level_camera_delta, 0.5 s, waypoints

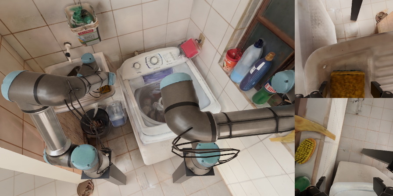R 588 734 354, 0 100 0, -85 0 -52, 88. L -355 1025 722, 5 100 1, -98 5 -21, 80. Camera 962, -2 85 52, 100 2 0

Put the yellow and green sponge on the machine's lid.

R500500500500500500501 L500532499500500500501
